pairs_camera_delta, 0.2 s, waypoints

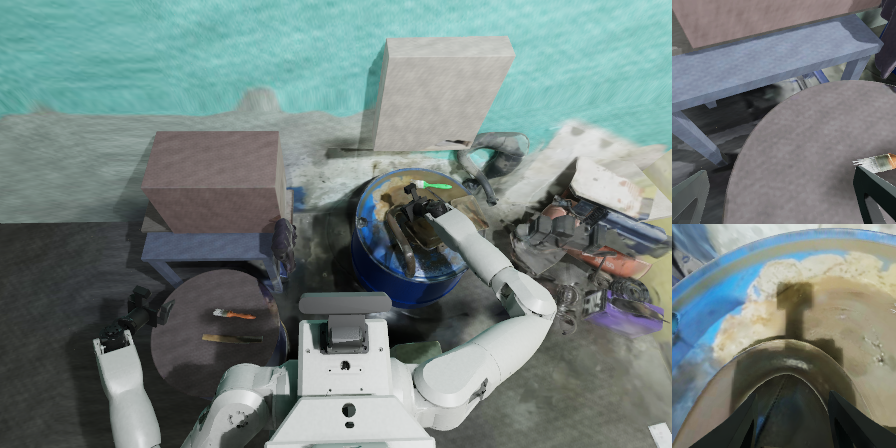R 288 -68 1536, -36 -13 92, 84 -48 27, 43. L -594 254 1273, 26 -39 89, 94 30 -15, 89. Camera 1438, 2 -50 -87

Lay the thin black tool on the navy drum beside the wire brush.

R: position x=+99 y=-62 z=+44 rotation rx=-1.7 ry=+3.2 rz=+5.8 grip=+1 | L: position x=+0 y=+0 z=-1 rotation rx=-0.2 ry=+0.1 rz=-0.6
